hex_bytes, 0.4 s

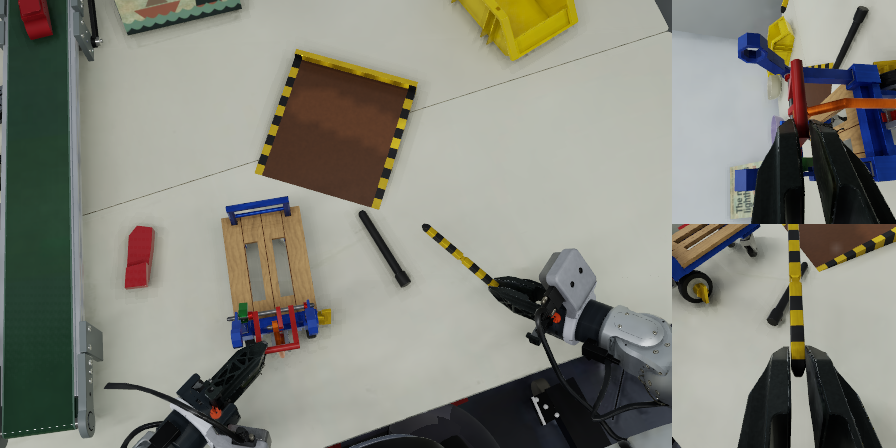R 194 854 225, -78 42 47, 58 18 79, 8. L -84 806 140, 63 16 76, 2 97 -22, 7. Camera 947, 0 94 34, 100 0 0

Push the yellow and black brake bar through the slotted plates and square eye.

81F61B8B5AF87C45C9FFF800800800800800800FFF
